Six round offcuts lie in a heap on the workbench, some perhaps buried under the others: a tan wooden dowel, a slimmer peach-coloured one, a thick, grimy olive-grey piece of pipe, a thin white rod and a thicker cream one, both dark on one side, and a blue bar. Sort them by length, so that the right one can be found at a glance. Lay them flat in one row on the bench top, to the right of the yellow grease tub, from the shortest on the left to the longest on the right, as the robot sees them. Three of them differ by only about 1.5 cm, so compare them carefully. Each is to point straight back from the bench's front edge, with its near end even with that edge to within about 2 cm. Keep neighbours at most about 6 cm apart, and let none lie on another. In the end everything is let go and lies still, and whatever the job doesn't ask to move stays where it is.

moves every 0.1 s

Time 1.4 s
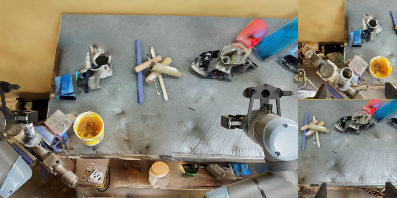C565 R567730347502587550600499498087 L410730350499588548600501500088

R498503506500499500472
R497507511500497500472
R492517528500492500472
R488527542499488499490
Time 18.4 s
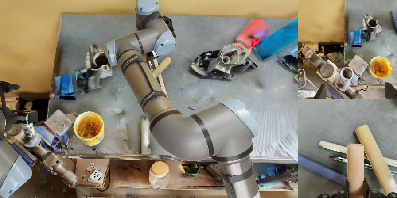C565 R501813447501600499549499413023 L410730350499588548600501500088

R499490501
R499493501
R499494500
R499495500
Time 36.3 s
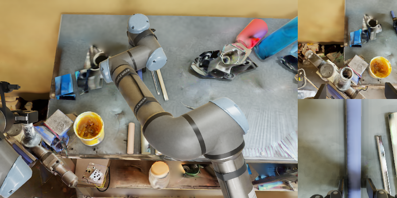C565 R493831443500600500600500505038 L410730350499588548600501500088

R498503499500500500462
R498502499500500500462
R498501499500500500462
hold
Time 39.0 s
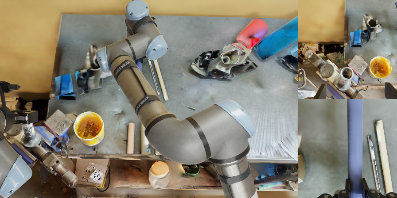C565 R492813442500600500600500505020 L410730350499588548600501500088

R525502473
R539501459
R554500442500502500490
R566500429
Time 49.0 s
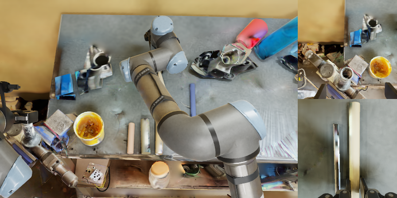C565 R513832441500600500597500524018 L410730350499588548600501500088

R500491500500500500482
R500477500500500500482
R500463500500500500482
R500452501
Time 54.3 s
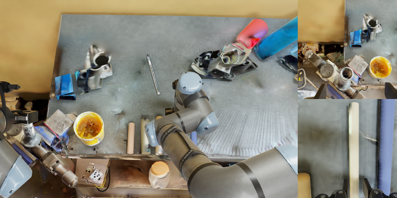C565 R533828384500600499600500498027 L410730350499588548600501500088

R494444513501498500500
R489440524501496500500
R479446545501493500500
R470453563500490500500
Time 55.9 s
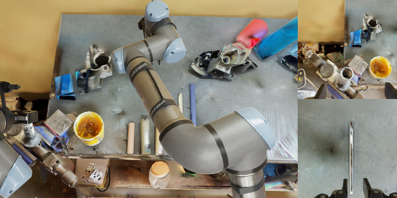C565 R508805435500600500597500524027 L410730350499588548600501500088

R498500502
R498501501
hold
hold
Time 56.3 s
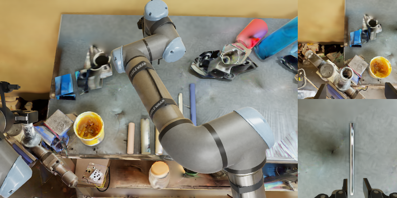C565 R507805436500600500597500524027 L410730350499588548600501500088

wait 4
R500505502
R500511504
R498529507
R497545510
R498557509
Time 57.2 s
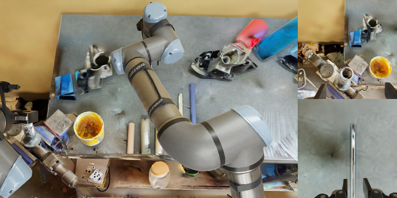C565 R506811437500600500597500524027 L410730350499588548600501500088

R499565506
R500559504
R501552501
R501540500
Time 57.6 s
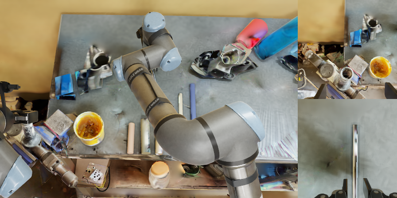C565 R506825438500600500597500524027 L410730350499588548600501500088

R501530500
R502521500
R502515500
R502509500
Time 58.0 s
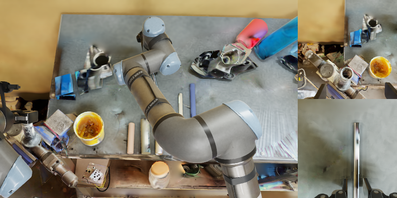C565 R506831438500600500597500524027 L410730350499588548600501500088

R502506500
R502503500500500500473
R502502500500500500473
R502501499500501500473
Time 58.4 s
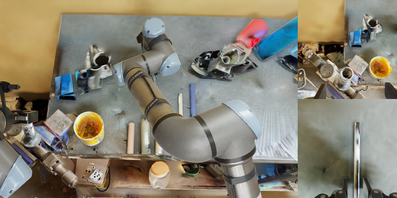C565 R506832439500600500597500524020 L410730350499588548600501500088

hold
R501496499500501500486
R501491499500500500492
R501478499500500500492
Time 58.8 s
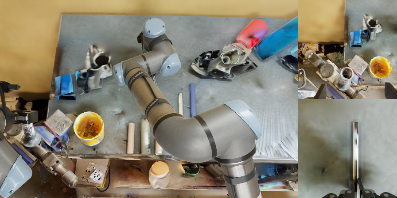C565 R506832438500600500597500524008 L410730350499588548600501500088

R500464500500500500492
R499452501
R499445502
R499451501
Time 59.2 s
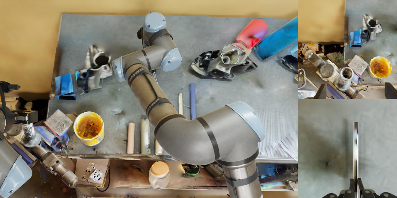C565 R506823438500600500597500524008 L410730350499588548600501500088

R499459501
R500470501
R499479501
R499486501
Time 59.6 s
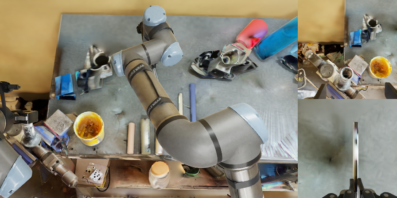C565 R506815438500600500597500524008 L410730350499588548600501500088

R499490501
R500493501
R500495501
R500496501
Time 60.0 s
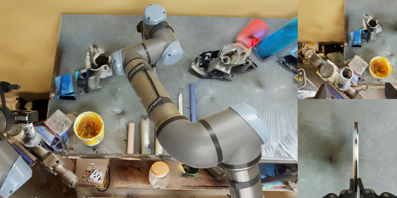C565 R506814438500600500597500524008 L410730350499588548600501500088

R500497501
hold
hold
hold
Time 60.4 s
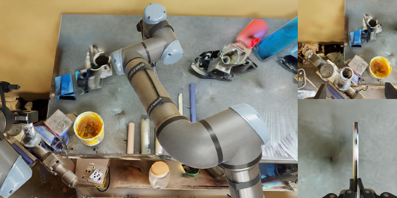C565 R506813439500600500597500524008 L410730350499588548600501500088

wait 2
R501501493
R502501487
R507501469500502500492
R510501453500504500492
R514501432500507500492
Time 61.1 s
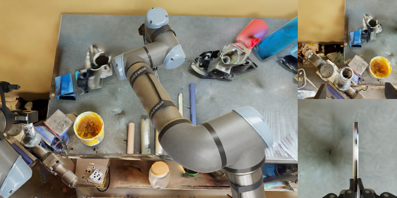C565 R508813433500600500597500522008 L410730350499588548600501500088

R518500416500510500492
R521500404500512500492
R523501397500514500492
R524503394500514500492
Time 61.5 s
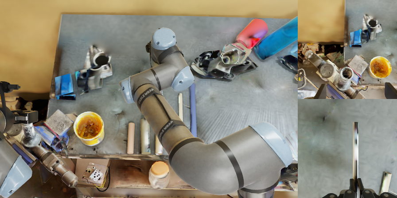C565 R513813411500600500599500513008 L410730350499588548600501500088

R524506392499515500492
R523514398499513500492
R521521404499511500492
R516533425500508500492
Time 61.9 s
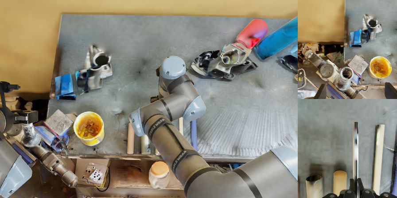C565 R520815387500600500600500502008 L410730350499588548600501500088

R512542445500506500492
R507544465500503500492
R504543480
R502535489
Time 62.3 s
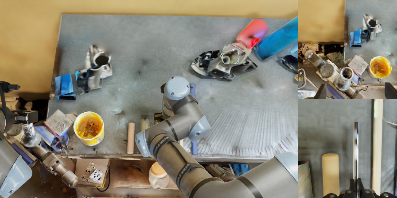C565 R522825377500600500600500498008 L410730350499588548600501500088

R501529494
R500522496
R500516497
R500511498500500499514
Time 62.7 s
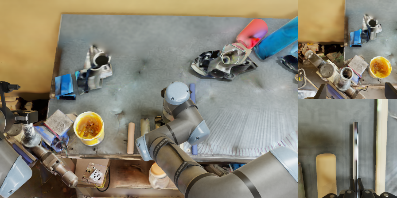C565 R523830376500600500600500498008 L410730350499588548600501500088

R500507498500500499509
R500505498500500499509
R500504499500500500509
R499503499
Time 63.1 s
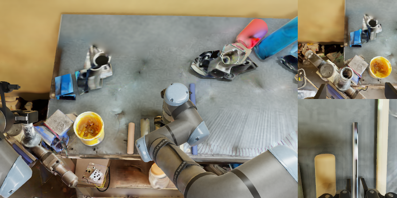C565 R523831376500600501600500498017 L410730350499588548600501500088

R499502499
hold
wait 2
R500493500
R500486500
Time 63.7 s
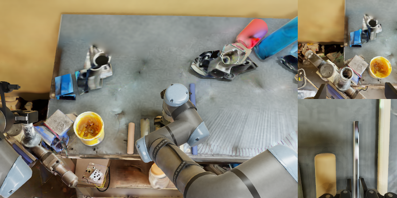C565 R523832376500600500600500498017 L410730350499588548600501500088

R500466500
R500447501
R501425503500500500540
R502408503500500500540
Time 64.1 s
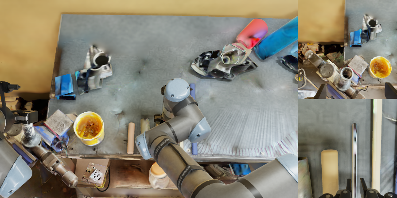C565 R522821376500600500600500498017 L410730350499588548600501500088

R503397505500500500540
R505391506500500500540
R506399507500500500540
R507409507500500500540
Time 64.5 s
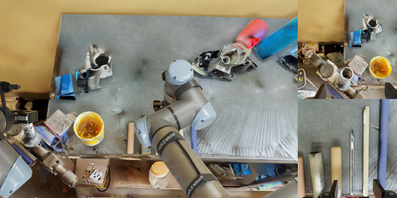C565 R523797377500600499600500498057 L410730350499588548600501500088

R506429505500500500531
R505446504501500500531
R504464503501500500520
R503476502501500500505
